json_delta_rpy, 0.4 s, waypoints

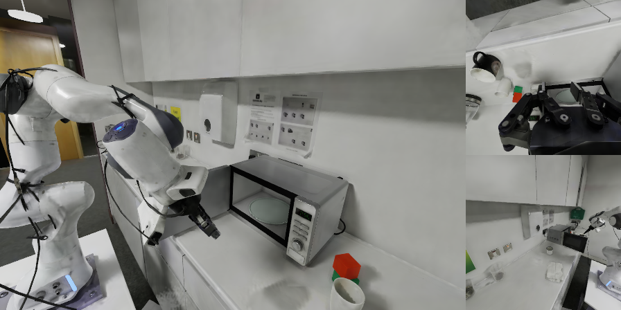R 347 -434 215, 52 -10 -85, 17 98 -1, 53. Camera 97 -789 571, 64 71 -31, 75 -66 3

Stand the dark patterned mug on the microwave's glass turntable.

{"arm": {"position": {"x": -5.5, "y": -64.1, "z": -30.0}, "rotation": {"roll": 0.3, "pitch": -4.2, "yaw": -1.8}, "grip": 0.60}}
